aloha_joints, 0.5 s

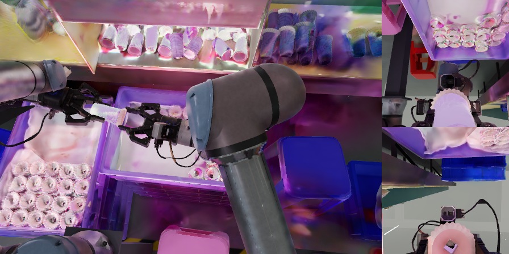R joints 114 -24 104 -264 -32 5, 395 262 65, 15 99 5, -99 15 1, 57. L joints 106 -65 116 -94 -149 142, 404 324 82, -12 -93 -34, 99 -13 0, 42. Camera 72 3 751, 41 7 -91, 9 -100 -4
[1.852, -1.136, 2.025, -1.637, -2.602, 2.483, 0.48, 1.993, -0.419, 1.814, -4.613, -0.566, 0.081, 0.65]

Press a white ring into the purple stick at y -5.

[1.852, -1.137, 2.025, -1.637, -2.602, 2.483, 0.02, 2.005, -0.425, 1.802, -4.603, -0.574, 0.081, 0.20]
